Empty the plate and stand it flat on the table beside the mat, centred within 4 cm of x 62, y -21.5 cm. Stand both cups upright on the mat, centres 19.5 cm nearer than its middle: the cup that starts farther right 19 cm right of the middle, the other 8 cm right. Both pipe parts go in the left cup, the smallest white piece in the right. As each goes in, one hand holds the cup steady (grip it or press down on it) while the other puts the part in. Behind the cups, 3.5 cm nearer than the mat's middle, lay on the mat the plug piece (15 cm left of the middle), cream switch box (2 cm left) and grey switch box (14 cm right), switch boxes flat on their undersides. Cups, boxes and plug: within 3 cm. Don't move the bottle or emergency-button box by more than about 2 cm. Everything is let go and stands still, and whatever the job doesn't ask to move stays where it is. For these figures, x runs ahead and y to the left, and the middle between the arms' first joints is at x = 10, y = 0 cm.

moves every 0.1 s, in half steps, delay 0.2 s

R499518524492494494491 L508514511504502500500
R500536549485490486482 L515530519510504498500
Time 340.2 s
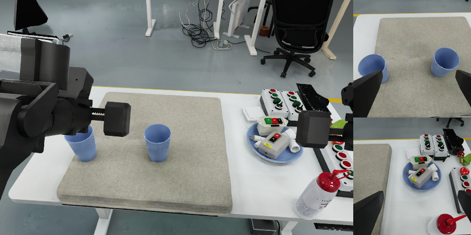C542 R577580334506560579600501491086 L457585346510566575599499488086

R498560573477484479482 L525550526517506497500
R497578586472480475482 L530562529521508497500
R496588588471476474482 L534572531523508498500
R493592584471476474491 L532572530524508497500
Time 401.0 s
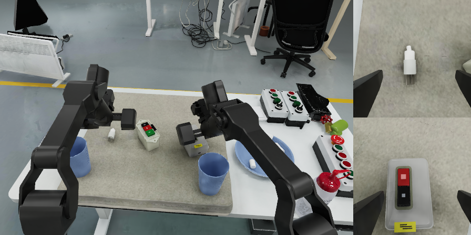C542 R526632381480579558595501531086 L451632385502588548600500495085

R630550470467522499500 L604472454534524495500
R626548459466522501500 L597478442532524494500
R624548451463522501500 L593480433530524493500
R600534454470518502500 L585488422531524491500
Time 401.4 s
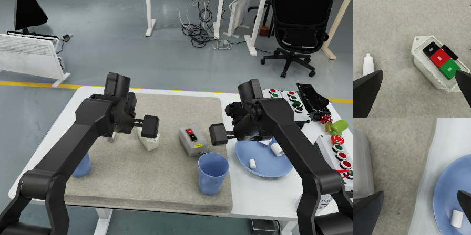C542 R553641375489591541599505515086 L473626376515574566597500478085

R576526460476516503500 L579492415532524490500
R538514479487508503500 L569500405531524489500
R513506493 L562504401529524488500
L556516403530524486500
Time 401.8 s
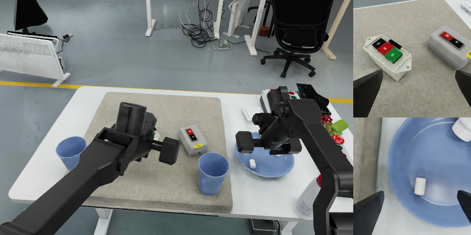C542 R569646367491596526600509503086 L489625359532557576592500461085

L553522406531524484500
L551528423526522484500
L551530440523520485500
L549532457521518486500
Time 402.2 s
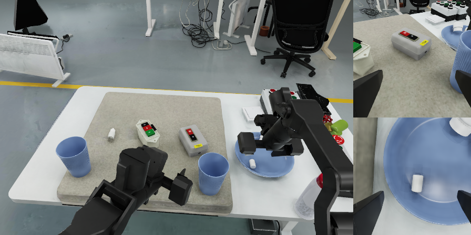C542 R569646368491596526600509503086 L500629341550537578584500446085

L545532465518518487500
L543532468515516488500
L541532469515514488500
L532524473513512488500
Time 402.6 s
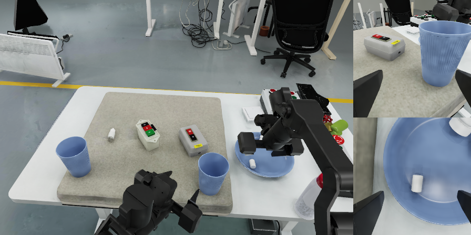C542 R569646368491596526600509503086 L509635333562521575577500437085

L522518480509508491500
L511510488504504497500
L503504495
hold
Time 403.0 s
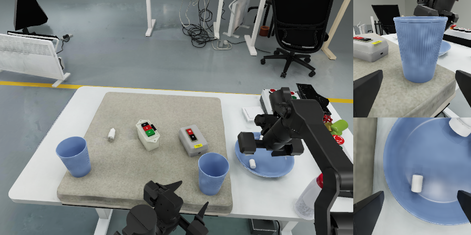C542 R569646368491596526600509503086 L514638329568512572573500431085

hold
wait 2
R500500500500500500491 L514498516
R500500500500500500491 L529500531
R494516499497512501482 L545504548
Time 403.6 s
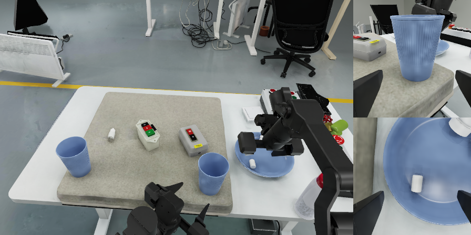C542 R569646368491596526600509503077 L515639330568513572573500432085

R490532497495524502482 L554512557501500498500
R487550503496520503482 L544510550
R493558510497510501484 L535508538
R497552510500502500483 L524506523
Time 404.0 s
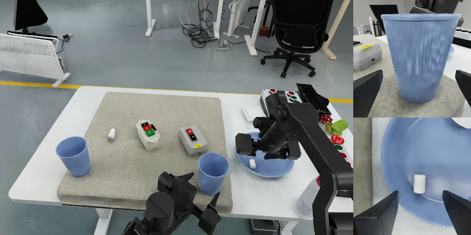C542 R567652367493597525599509492053 L524640340568512573573500432085

R496542507 L518504518
R497528505 L509504509
R498518504 L504502502
R499510502
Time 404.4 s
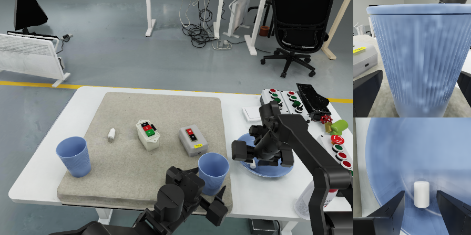C542 R567660369493597525599510492036 L527641344568512573573500432085

R498506499
R498504499
R498504499
R498504499
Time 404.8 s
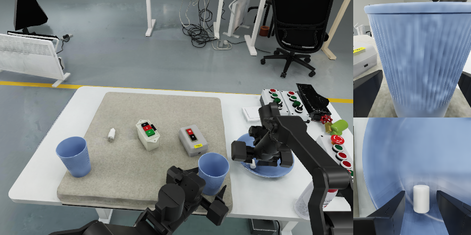C542 R567661370493596526599509491036 L527641344568512573573500432085

R498504499
R499504497
R498504499
R499504497
R498504499
R499504497
R498504499
R499504497
R499504497
R499504497
R498504499
R498504499
R498504499498500499491 L499500502500500500491
R498504499498500499491 L500500500500500500491
R498502499500500500482 L500500500500500500482
R500502500500500500483 L500500500500500500482
R501504498499500502488 L500500500500500500482
R500502500499500502489 L500500500500500500482
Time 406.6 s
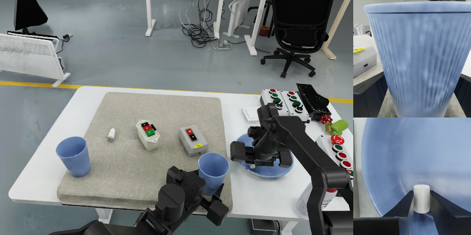C542 R566661369493597525599509492015 L527641344568512573573500432065

R500502500498500499493 L500500500500500500482
R500500500498500499493 L500500500500500500491
R500500500500500500493 L500500500500500500491
L500500500500500500491
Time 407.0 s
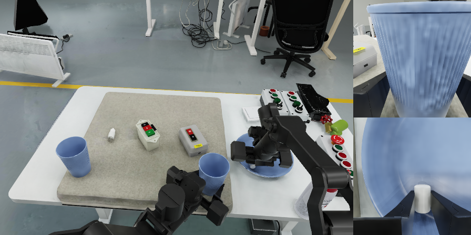C542 R566661369493597525599510492015 L527641344568512573573500432064

hold
hold
hold
R501486498
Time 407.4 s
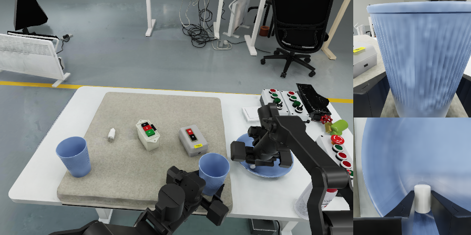C542 R566661369493597525599510492015 L527641344568512573573500432064

R500470500
R500444500504500500490
R502424501507500499490
R499430497
R499442497504500500490
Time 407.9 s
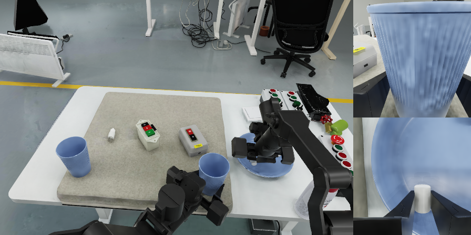C542 R566652369493596526599510492015 L527641344568512573573500432064

R501470498
R500490500
hold
hold
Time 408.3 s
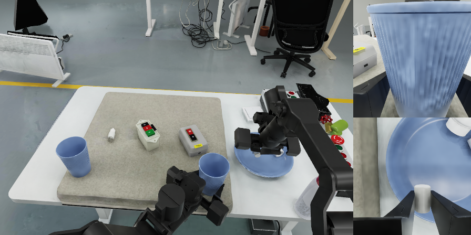C542 R566645369493596527599510492015 L527641344568512573573500432064

R499496502
R499496502
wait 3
R479482494501510503490
R459464488504520506490
R430442478506528510490
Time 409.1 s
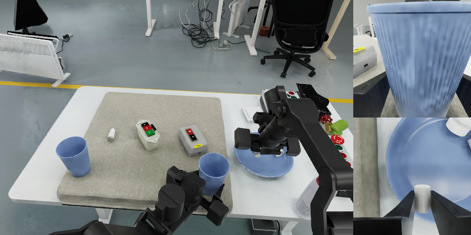C542 R566645369493596528599510490015 L527641344568512573573500432064

R421432471507534513490
R418428463507538517490
R418428458508540520490
R423430454508540520490
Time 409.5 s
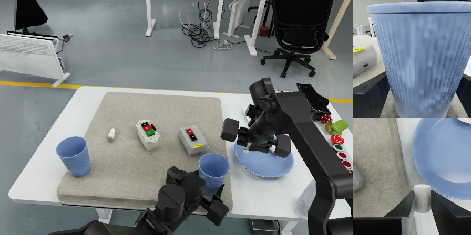C542 R550631363492594534593519469015 L527641344568512573573500432064

R425430448507538522490
R424450439498542521490
R422470429491546522490
R440502438484538514490
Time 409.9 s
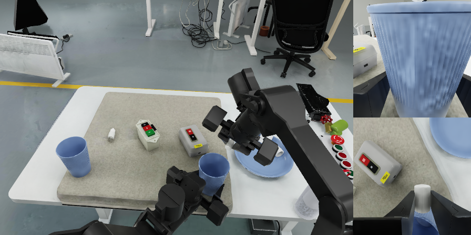C542 R534618353490591540577532446015 L527641344568512573573500432064

R455524452481530506490
R481522477488514501490
R495508493496506500490
hold
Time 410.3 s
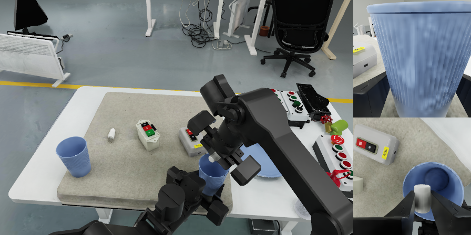C542 R524620343493594532561529427015 L527641344568512573573500432064

hold
hold
hold
R504514502496500498490
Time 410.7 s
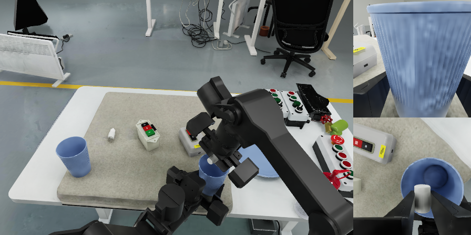C542 R525620343493594532562529427015 L527641344568512573573500432064

R506526501495500497490
R506542505491498495490
R504552509488500494490
R501552507486500493490
R501550507488500494490
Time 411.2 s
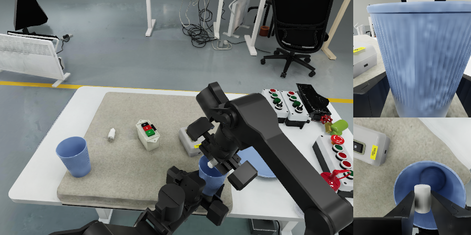C542 R526627344496596527563523426015 L527641344568512573573500432064

R501540507488500496490
R502534505490500497490
R500524504
R501518503496500498490
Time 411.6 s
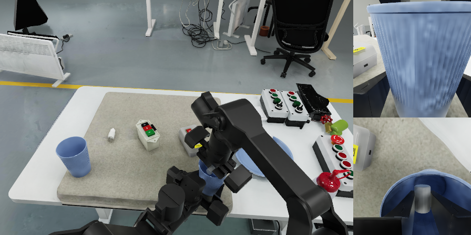C542 R526635345499598519563515424015 L527641344568512573573500432064

R501510503
hold
hold
hold
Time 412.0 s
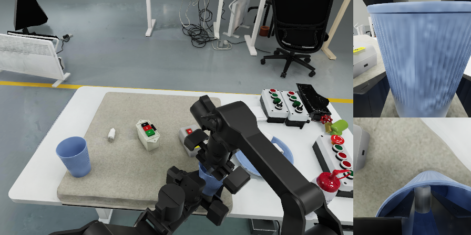C542 R526638345500599517563513423015 L527641344568512573573500432064

R500500500500500500514
R500500500500500500508
R500500500500500500506
hold
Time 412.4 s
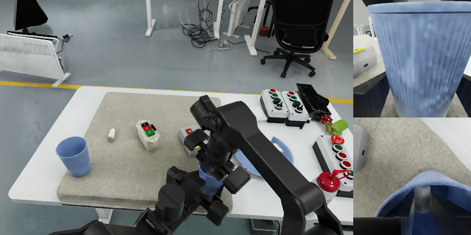C542 R526638345500599517563513423027 L527641344567512573574500432064

hold
hold
hold
hold
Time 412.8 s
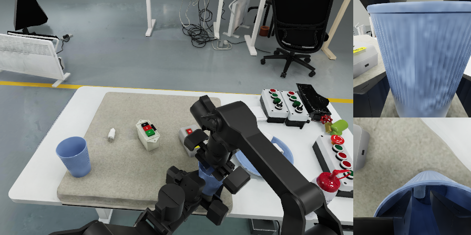C542 R526638345500599517563513423021 L527641344567512573573500432064

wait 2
R499480497506500501500
R498460495510500503500
R498434490517500506500
R499422488520500510500
R502432487518500509500
R503446490514500507500
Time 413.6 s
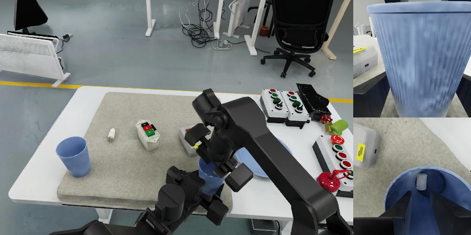C542 R525627344496596527563523426021 L527641344567512573573500432064

R501472494505500503500
R498490499
hold
hold
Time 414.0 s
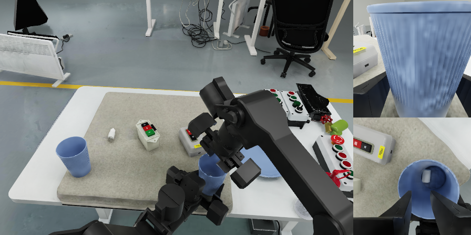C542 R526619342493594532562529427021 L527641344567512573573500432064

hold
hold
R522488523512488495527 L500500500500500500523
R543476544522474489527 L500500500500500500523
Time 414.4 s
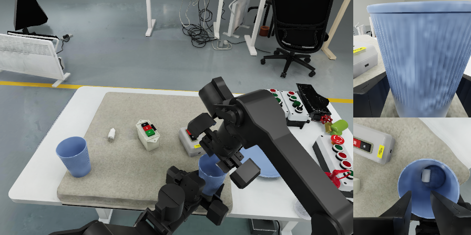C542 R525620342493595532562529427021 L527641344567512573573500432064

R573480569526458475514 L500500500500500500516
R589490581525450464500
R599522580513448457500 L482494482
R600546573502450456500 L464488461
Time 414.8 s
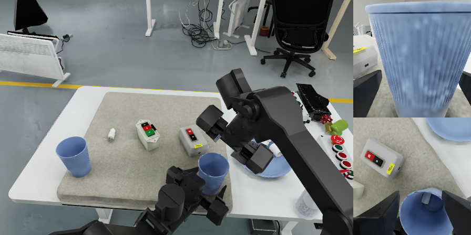C542 R538616355496589545582529450049 L527641344567512573573500432086

R602558563497454458500 L435490438
R605558558494454459500 L417490424500498500500
R607560546491454460500 L392494452500486500500
R609562542489454461500 L375496486500474500500
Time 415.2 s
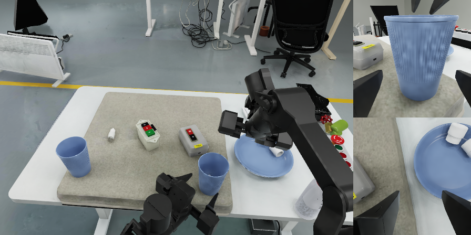C542 R559627368505589545598503482049 L516639333567512573574499432086

R613562533488456462500 L363494518500462500500
R615562530487456464500 L362494533500458500500
R596550520488464471500 L360494532500456500500
R575540511489472478500 L356494523500454500500
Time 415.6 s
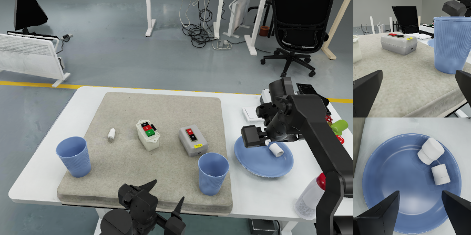C542 R581639375514590540597478514049 L490638334549512587587500451086

R536518505495486488500 L357498508500452500500
R511506501500496496500 L355500498500452500500
L357504485500452500500
L356506474500450500500
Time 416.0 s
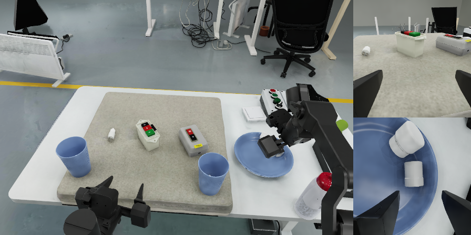C542 R591645377518591538591470527049 L461637337518512598598499482086

L373504489500454500500
L385502509500460500500
L428500526502476501500
L463502533500490500500
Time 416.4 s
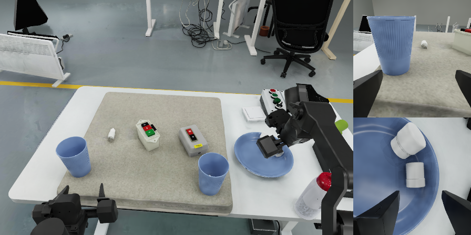C542 R590645377518591538592470527049 L435638336487512598599499514086

L491502522
L495500509
hold
hold
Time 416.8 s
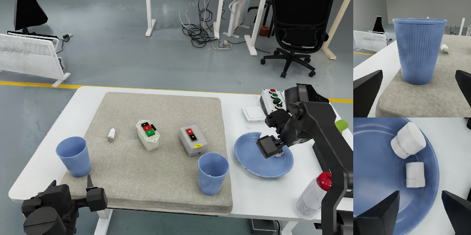C542 R590645377518591538592470527049 L430638340482512598598499518086

hold
R504512505502494510500 L496498521
R508524506506488519500 L494500542
R507546513503490515500 L490504564
R506556519503494508500 L489514575
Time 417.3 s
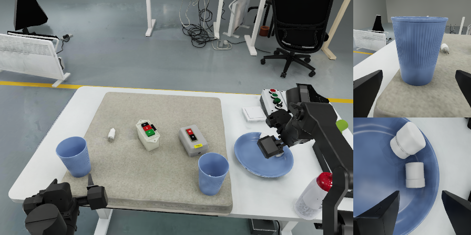C542 R592647377511591540592476530049 L430638344482513598598499518086

R502550519 L490514564
R502544514 L491512549
R503528511 L492508534
R504518506 L494506524
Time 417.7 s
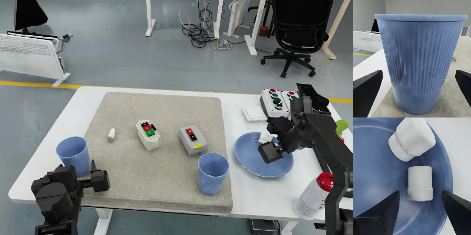C542 R592657380507591541592479531049 L428641357482513598598499518086

R499510502 L496502512
R500504500
hold
hold
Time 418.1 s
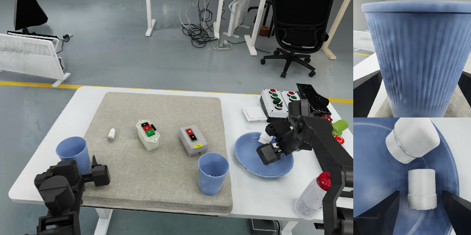C542 R592659381507591542592479532049 L427642360482513598598499518086

hold
R502502501500500500491 L501500498500502500491
R503502499500500500491 L501502498500502500491
R500500500500500500482 L500500500500500500482
R498500499500500500482 L500500500500500500482
R497498501500500500482 L500500500500500500482
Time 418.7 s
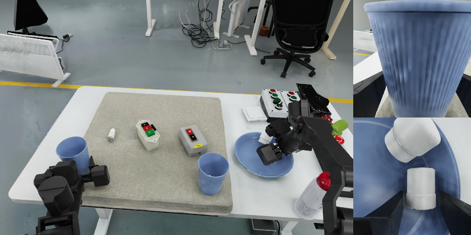C542 R593660381507591541592479532031 L427642360483513598598499517069

R500500500500500500482 L500500500500500500482
R500500500500500500483 L498500499500498500482
R500500500500500500491 L498500499500500500491
R500500500500500500491 L500500500499500502491
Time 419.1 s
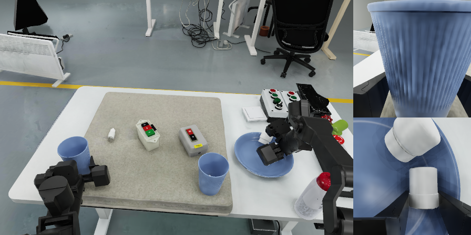C542 R593660381507591541592479532027 L427642360483513598598499517064

R500500500500500500491 L500500500500500500491
hold
hold
hold
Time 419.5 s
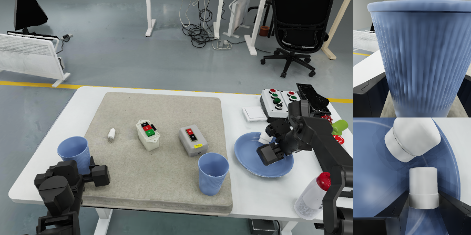C542 R593660381507591541592479532027 L427642360483513598599499517064

R500484500 L497486501
R500468500503500499490 L499474502
R500442500 L500468500
R500424500505500498490 L501468498
R500430500 L501480498
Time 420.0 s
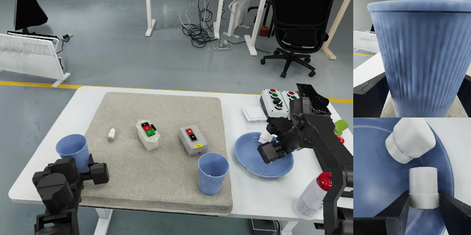C542 R593654381507590542592478531027 L427638360483513598598499517064

R499446497504500500490 L500494500
R497474496
R498492499
hold
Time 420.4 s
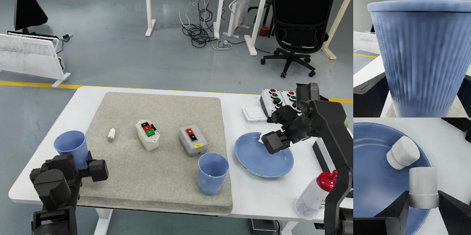C542 R593643381507589544592477531027 L427635360483513598598499517064

hold
hold
hold
R475486487501506507490 L529498504501510503490
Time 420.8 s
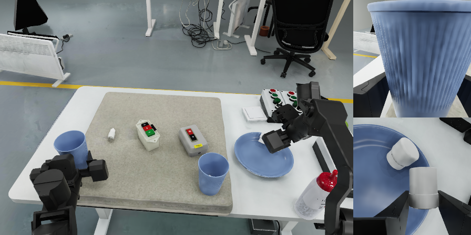C542 R593643381507589545592477531027 L427635360483513598598499517064

R448470474503512515490 L561498509500518504490
R413456460505520525490 L597500509502530505490
R394448453505526534490 L616498505504536506490
R383450452502530539490 L626500499504542506490
R380452454500532540490 L627500493501542507490
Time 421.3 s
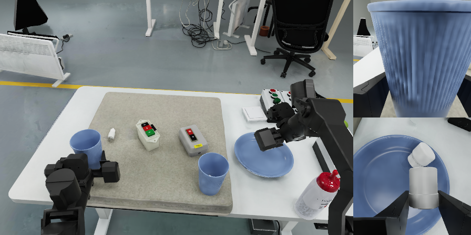C542 R578635374500589546598490518027 L444635361501511599600502499064

R378456458496534543490 L624500482501540507490
R377458460494534546490 L625498476504540506490
R379458456492534547490 L615498473508540511490
R379456452487534547490 L608500470511542517490
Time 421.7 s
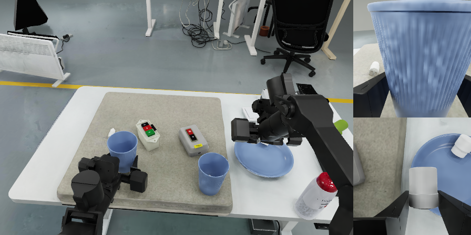C542 R553626365486587546598519494027 L469635358528510595595507471064

R385456444484534545490 L594500469520542526490
R387458436481532546490 L587500470527544532490
R391460428477532545490 L565500475526536529490
R391458427473534544490 L548500480522528523490
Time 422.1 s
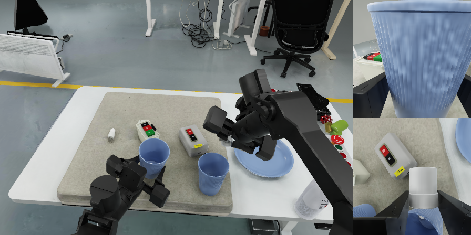C542 R529617355471585543583545468027 L489634352555505584580526446064

R388466434467534542490 L523500489512514511490
R379474443466534541490 L509500496504504505490
R398488462470526532490
R418498476476520526490
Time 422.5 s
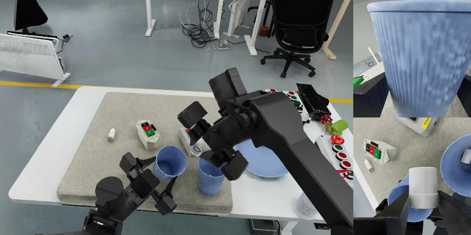C542 R506610341456583535557556440027 L495634349565503576569540440064

R460500491487510512490
R488500496496504503490
hold
hold
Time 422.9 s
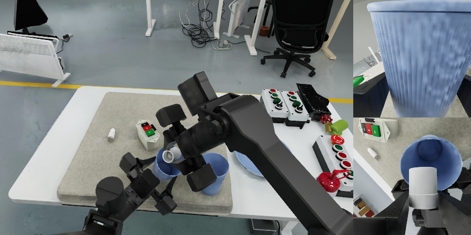C542 R496610338451582530545554429027 L495634349564503577570539440064

hold
hold
R500512504498500499490
R498526508
R493544514493500496490
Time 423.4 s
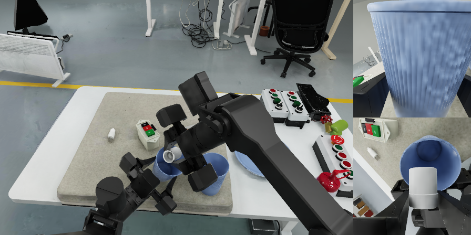C542 R496610338451582530545554429027 L495634349564503577570539440064

R487554520492500494490
R487552520494500495490
R488552519494500495490
R490542515494500495490
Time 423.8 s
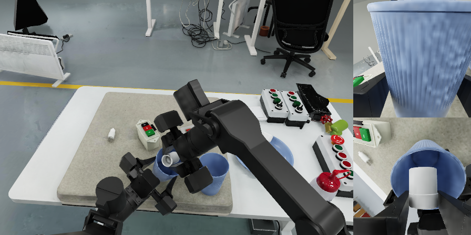C542 R494620341453584527547549426027 L495634349564503577570539440064

R492534512496500495490
R494522508
R495518504496498498490
R498512504
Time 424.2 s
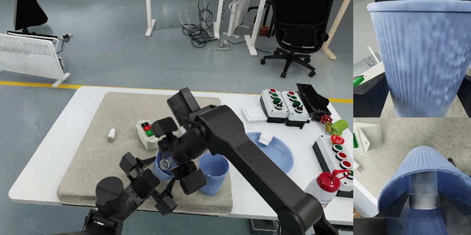C542 R492627344456586524548546425027 L495634349564503577570539440064

R499504502
hold
hold
hold
